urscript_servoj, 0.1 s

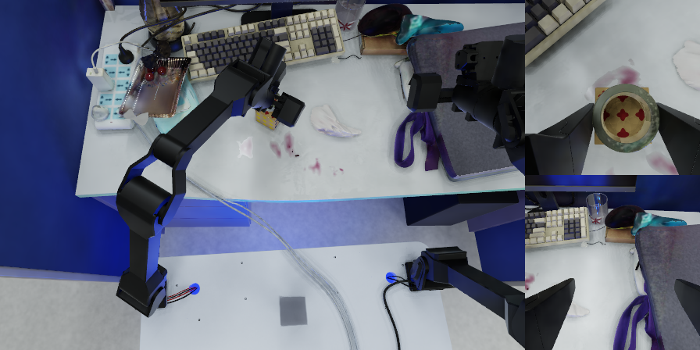R joints 0 68 73 -44 -1 1, 345 -305 277, 76 2 -65, 1 -100 -2, 86. L joints -35 121 99 -39 0 0, 431 12 93, 41 -28 -87, -57 -82 -1, 47. Camera -6 58 835, 31 -2 -95, -6 -100 0
servoj([0.0025, 1.1936, 1.2669, -0.7759, -0.0118, 0.0111]) # right
rq_move(0) # right
servoj([-0.6055, 2.1052, 1.7364, -0.6816, -0.0035, 0.0080]) # left
rq_move(116) # left

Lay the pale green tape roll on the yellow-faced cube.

servoj([-0.6044, 2.1072, 1.7157, -0.6585, 0.0043, 0.0151]) # left
rq_move(126) # left
